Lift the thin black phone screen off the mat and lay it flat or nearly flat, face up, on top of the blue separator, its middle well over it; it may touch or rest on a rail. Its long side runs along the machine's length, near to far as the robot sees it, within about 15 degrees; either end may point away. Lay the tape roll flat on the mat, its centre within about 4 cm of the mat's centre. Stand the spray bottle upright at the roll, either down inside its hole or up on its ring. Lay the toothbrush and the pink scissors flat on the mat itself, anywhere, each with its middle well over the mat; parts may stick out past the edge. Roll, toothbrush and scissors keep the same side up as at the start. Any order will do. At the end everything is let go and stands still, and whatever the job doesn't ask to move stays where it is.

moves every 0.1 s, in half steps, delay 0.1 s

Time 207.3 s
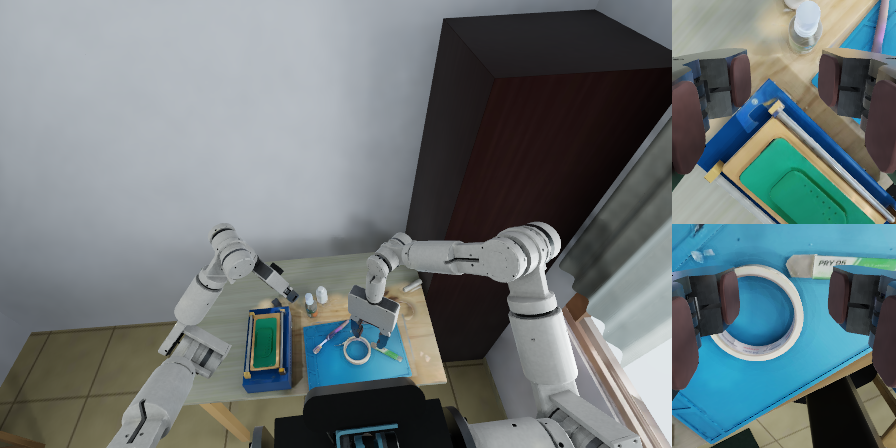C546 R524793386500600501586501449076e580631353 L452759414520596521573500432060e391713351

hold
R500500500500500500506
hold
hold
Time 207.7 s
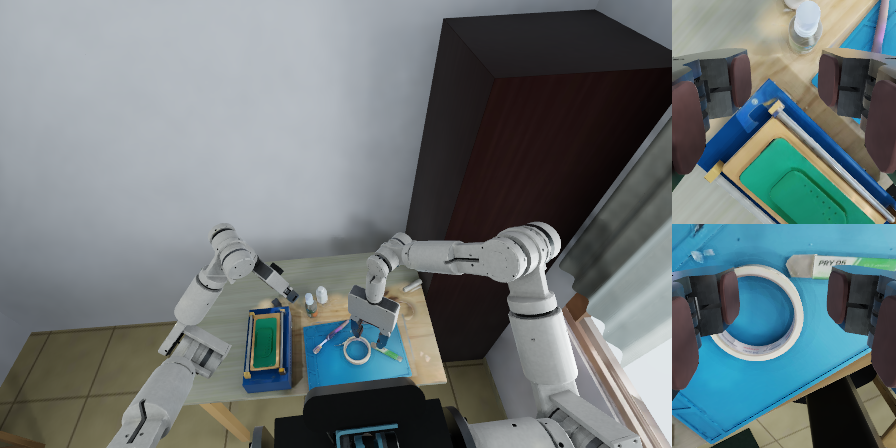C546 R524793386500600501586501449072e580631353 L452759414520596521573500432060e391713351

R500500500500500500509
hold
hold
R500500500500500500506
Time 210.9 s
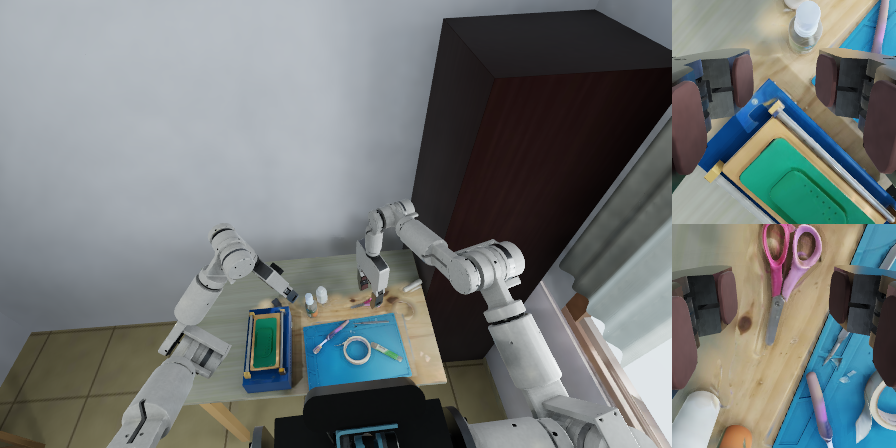C546 R527795430500600501540501408075e573661364 L452759414520596521573500432058e391713351

hold
R500500500500500500506
hold
R500500500500500500505
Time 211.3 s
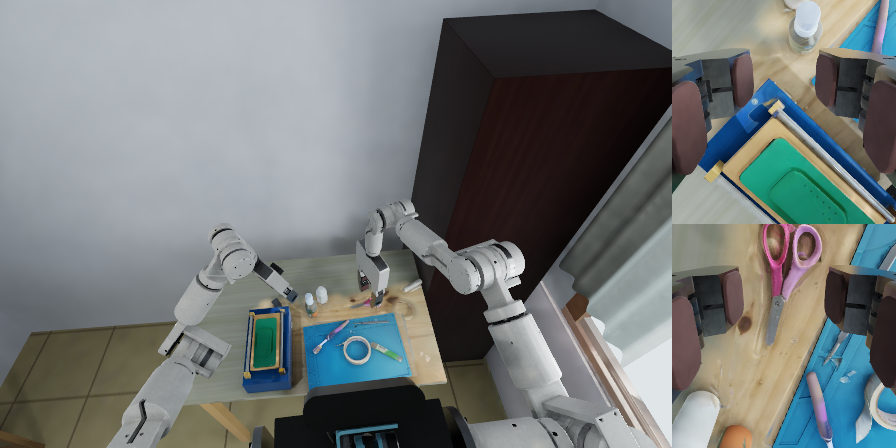C546 R527795430500600501540501408073e573661364 L452759414520596521573500432058e391713351

hold
hold
R500500500500500500508
hold
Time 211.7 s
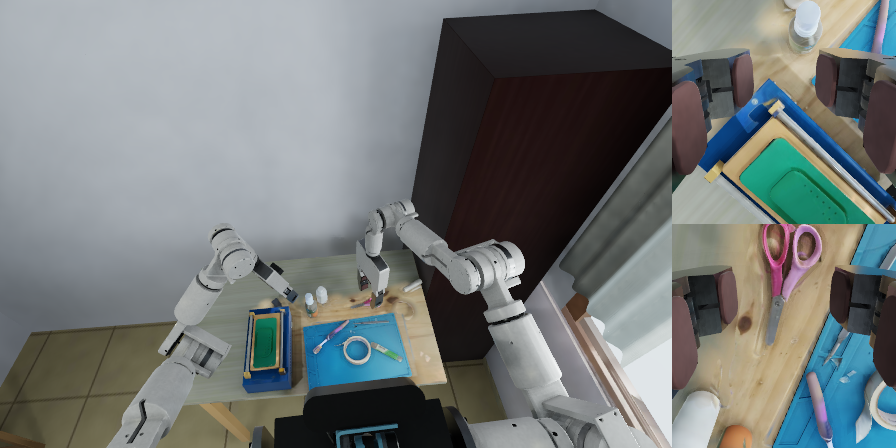C546 R527795430500600501540501408075e573661364 L452759414520596521573500432058e391713351

hold
R500500500500500500508
hold
hold
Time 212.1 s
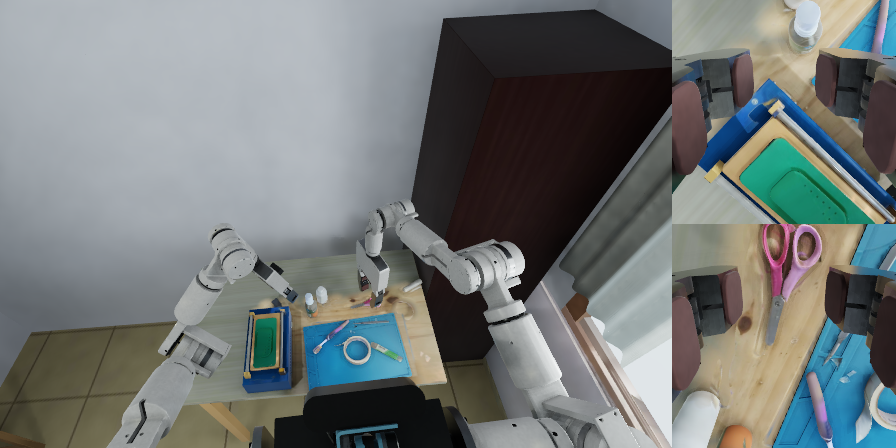C546 R527795430500600501540501408073e573661364 L452759414520596521573500432058e391713351

R500500500500500500505
hold
R500500500500500500506
hold
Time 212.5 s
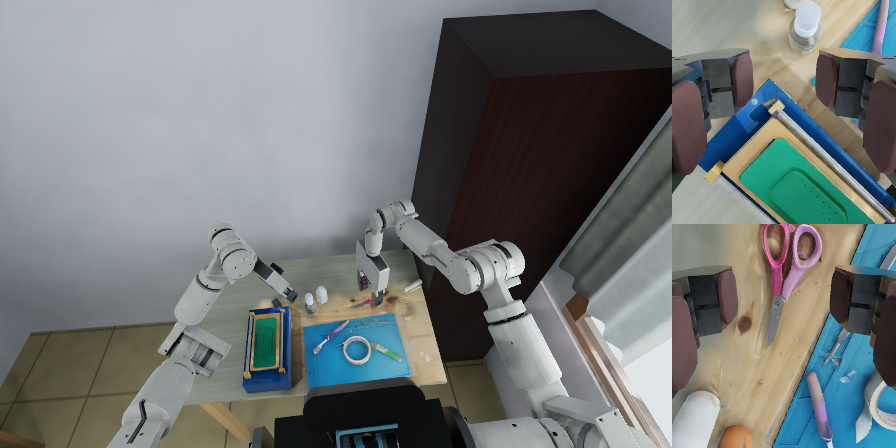C546 R527795430500600501540501408076e573661364 L452759414520596521573500432057e391713351

hold
R500500500500500500509
hold
hold
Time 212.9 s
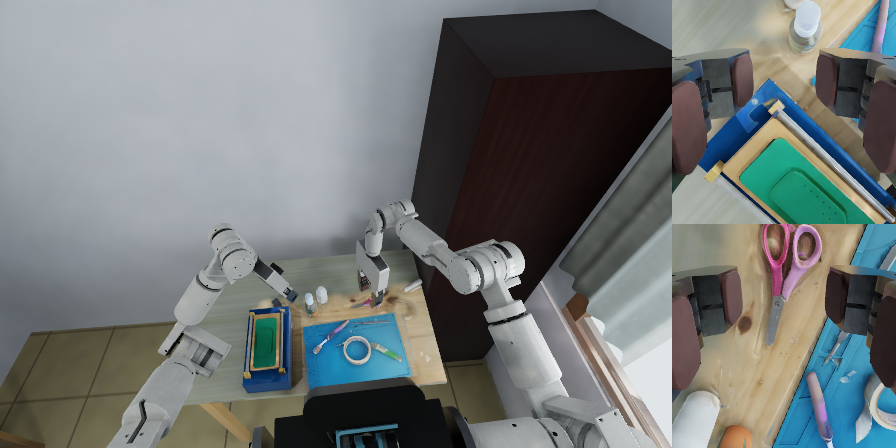C546 R527795430500600501540501408071e573661364 L452759414520596521573500432057e391713351

R500500500500500500507
hold
hold
hold
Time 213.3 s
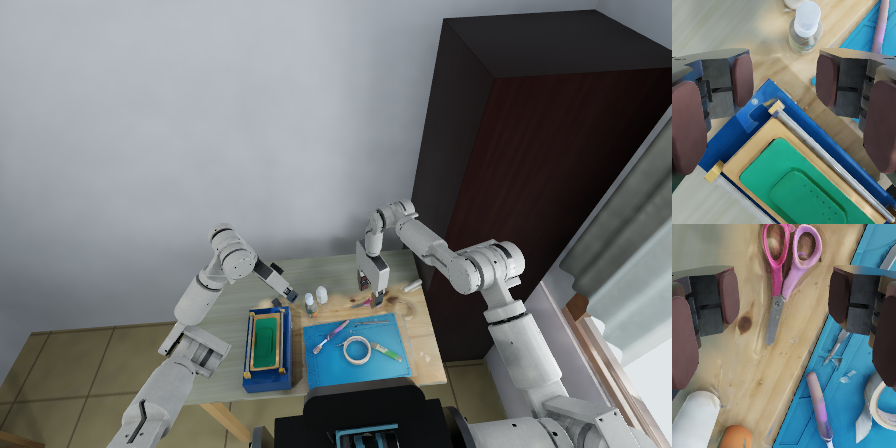C546 R527795430500600501540501408076e573661364 L452759414520596521573500432057e391713351

hold
R500500500500500500507
hold
hold
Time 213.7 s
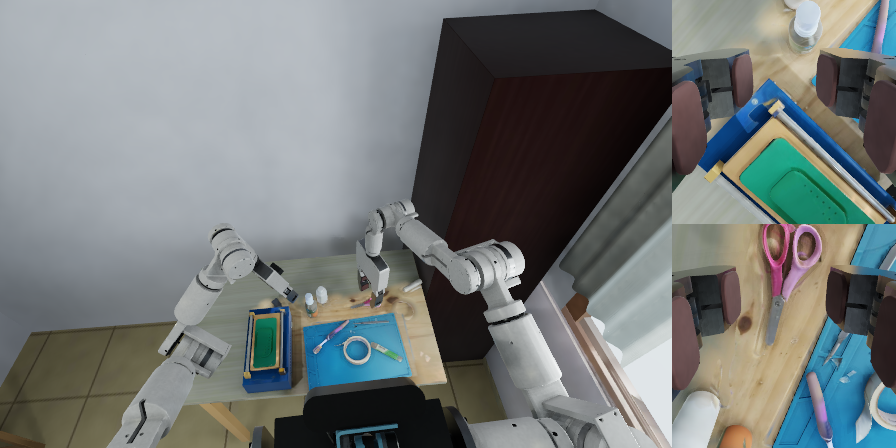C546 R527795430500600501540501408071e573661364 L452759414520596521573500432057e391713351

R500500500500500500509
hold
hold
R501500498500500500505
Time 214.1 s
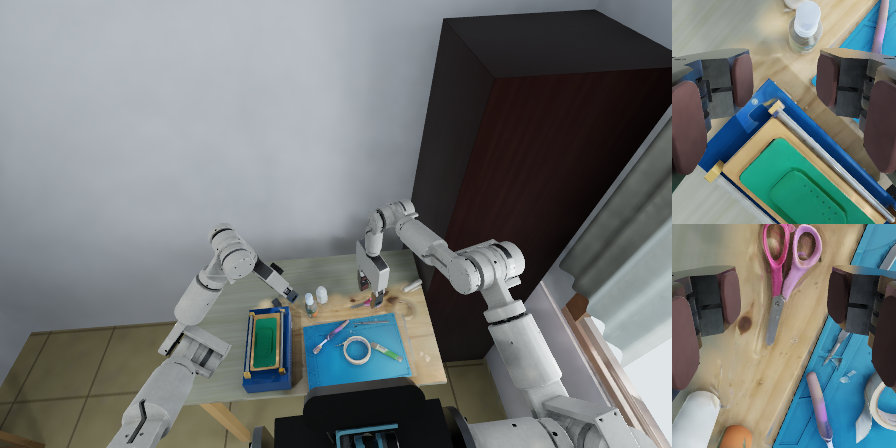C546 R527795430500600501540501408077e573661364 L452759414520596521573500432057e391713351

hold
R500500500500500500505
hold
hold
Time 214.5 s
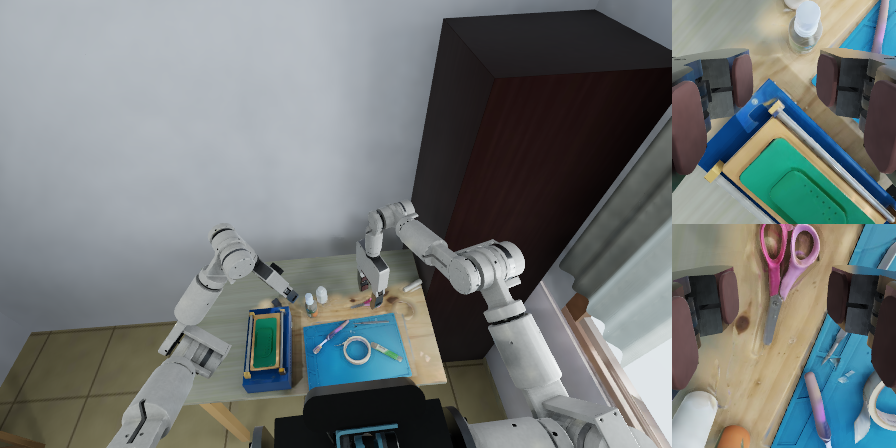C546 R527795430500600501540501408072e573661364 L452759414520596521573500432057e391713351

R500500500500500500509
hold
hold
R500500500500500500508e499506502
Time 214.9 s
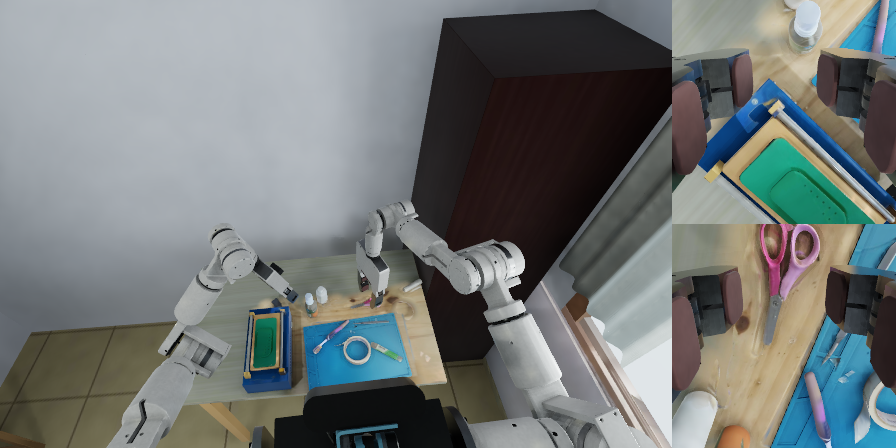C546 R527795430500600501540501408074e573661364 L452759414520596521573500432057e391713351

R500500500500496500500e499506502
R500500500500492500500e497506501
R502500501498488499500e497506501
R503500499498484499500e497506501
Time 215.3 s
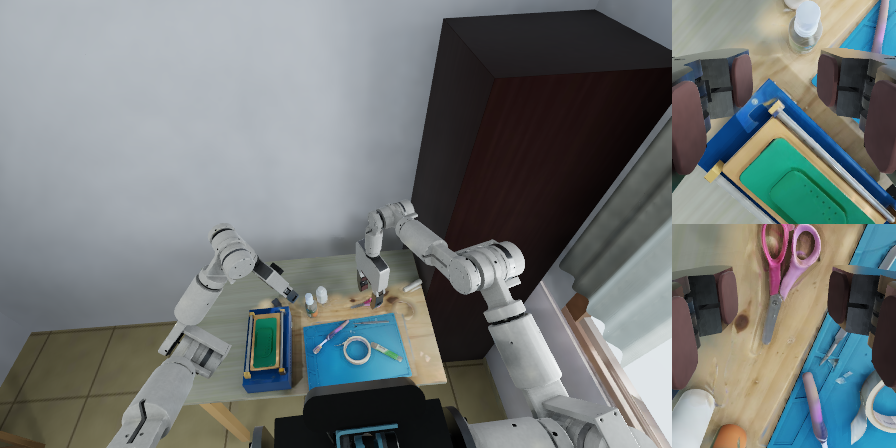C546 R527795430500600501543501410073e573661364 L452759414520596521573500432057e391713351

R503502502500482500506e502498501
R502500501500478500500e503496499
R503500499500474500500e503496499
R501500498500472500509e503496499
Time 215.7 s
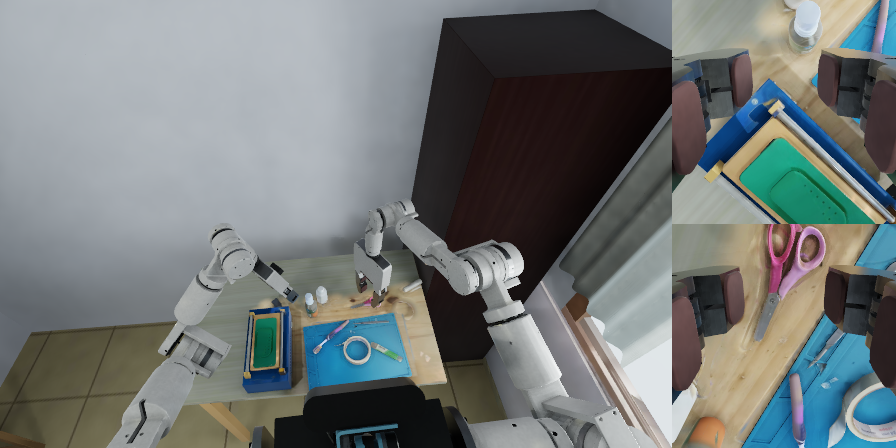C546 R527795430500600500557500418073e573662364 L452759414520596521573500432058e391713351

R503500499500470500500e502498501
R502500501500466500500e500498500
R502500501500464500505e500500500
R503500499500462500500e500498500
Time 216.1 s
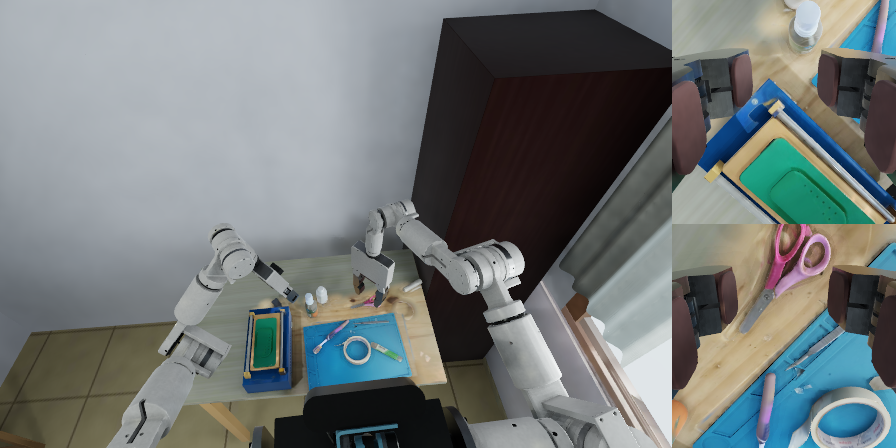C546 R527795430500600500575501434073e573661364 L452759414520596521573500432058e391713351

R503500499500460500506e500498500
R504500501501458498500e500500500
R503500499501456498500e500500500
R503500499500456500510e500500500
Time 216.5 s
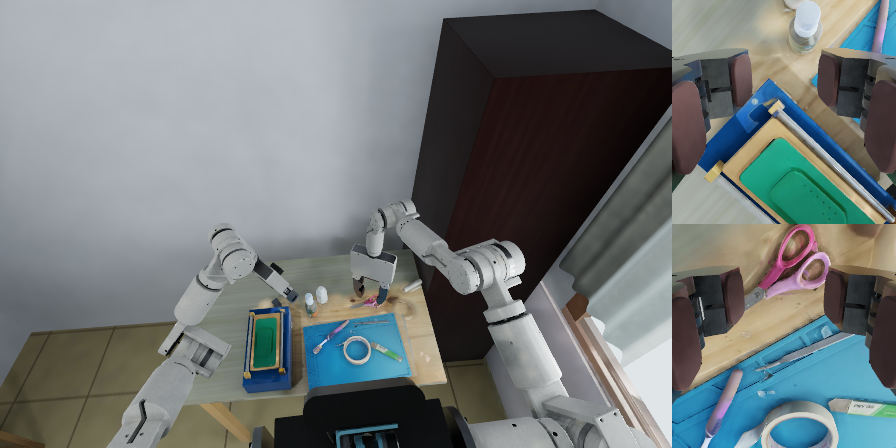C546 R528795430501600501592500461073e573661364 L452759414520596521573500432058e391713351

R503500499500456500500e498502499
R504500501500454500500e497502501
R504500501498452499507e497504501
R504500501499452497500e497504501
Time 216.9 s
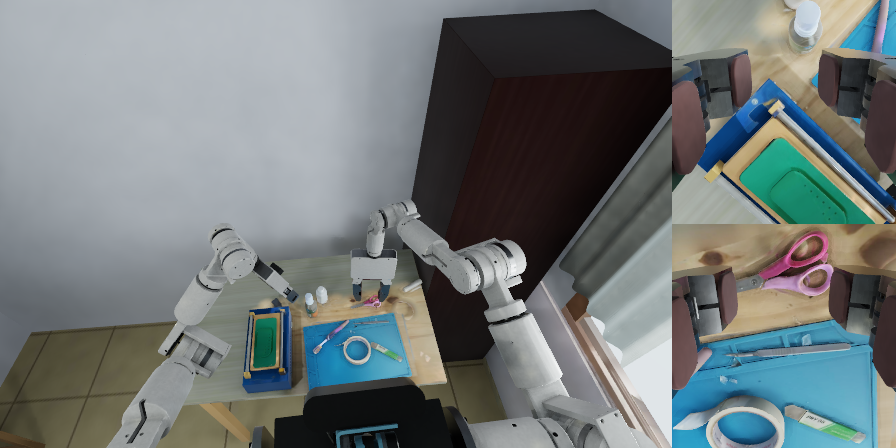C546 R528795430500600500600500495074e573660364 L452759414520596521573500432058e391713351

R503502502500452500500e502498501
R503500499500452500500e503494499
R504500501500452500500e503494499
R502500501500452500506e500496500
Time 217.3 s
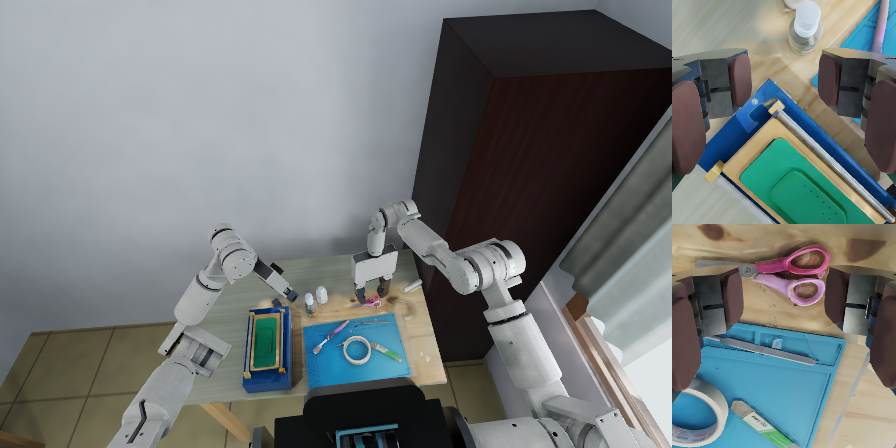C546 R529795430500600500593500537078e573660364 L452759414520596521573500432057e391713351

R503500499500452500500e500496500
R503500499500452500500e501496498
R503500499500454500508e500498500
R504500501500454500500e500498500
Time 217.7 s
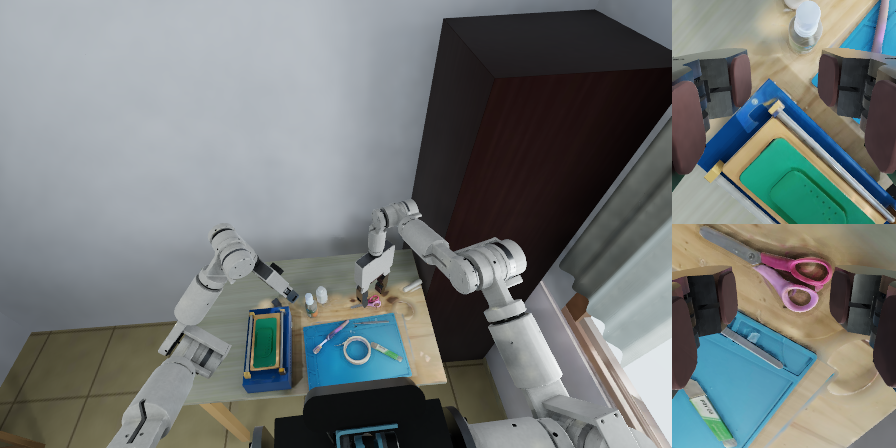C546 R530795430500600501577500564075e573660364 L452759414520596521573500432059e391713351

R504500501500456500500e500498500
R504500501500458500509e500500500
R504500501500458500500e500500500
R503500502501460498500e500500500
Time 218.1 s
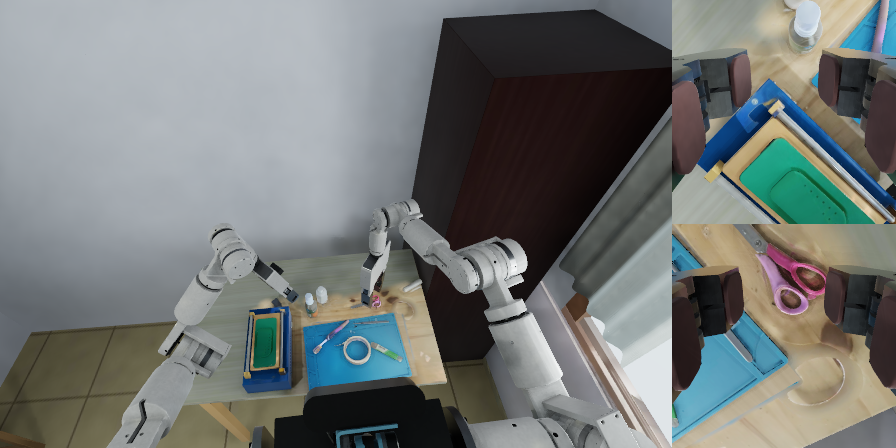C546 R530795430500600501551500586073e573659364 L452759414520596521573500432059e391713351

R503500499501462498500e500500500
R501500498500462500500e500500500
R502500501500466500508e500502500
R503498502500468500500e499502502
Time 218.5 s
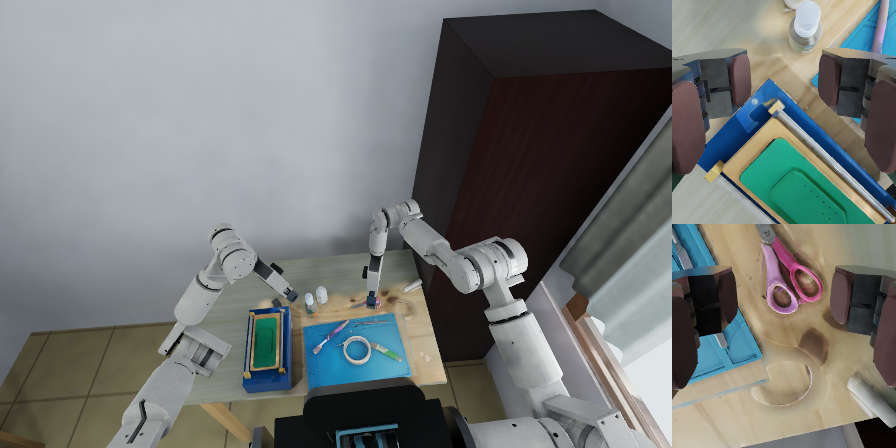C546 R531795430500600501524499597076e573658364 L452759414520596521573500432059e391713351

R503500499500470500500e498502499
R503500499500474500508e499502502
R502500501498478499500e499506502
R502500501500480500500e497506501
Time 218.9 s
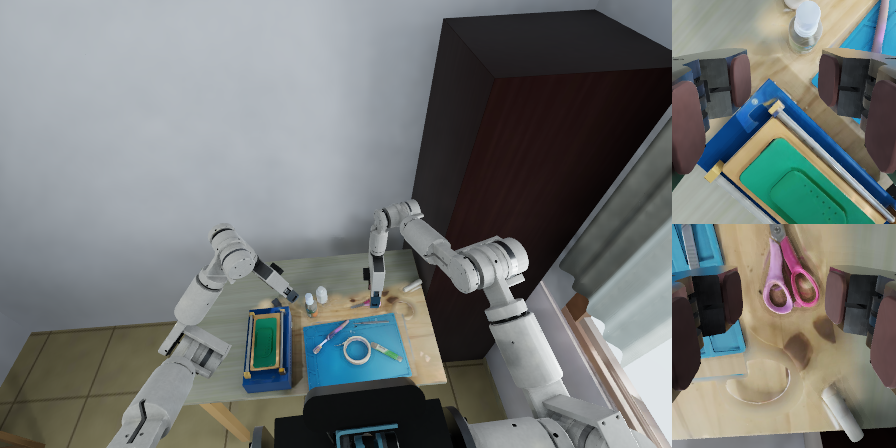C546 R531795430500600501503499600073e573658363 L452759414520596521573500432059e391713351

R502502501500482500500e500498500
R501498498500488500500e500502500
R501498503500492500506e502500501
R500500500500494500500e500502500
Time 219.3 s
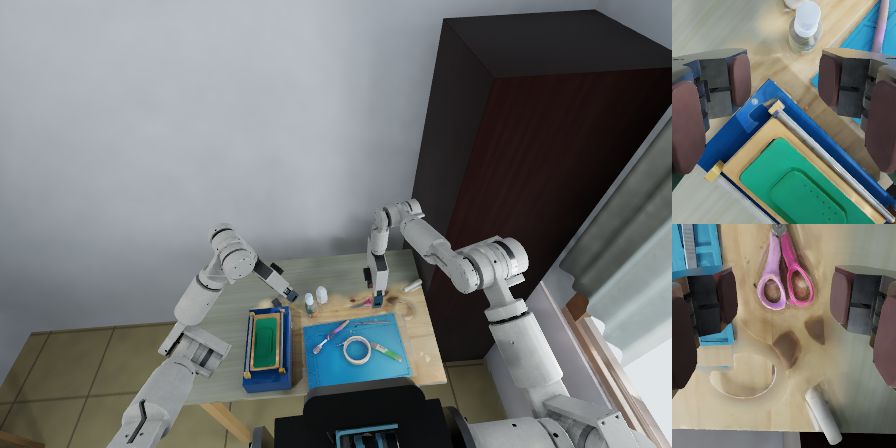C546 R532795431500600501492499600076e573658363 L452759414520596521573500432060e391713351

Re500500500
R501500498500498500508
hold
hold
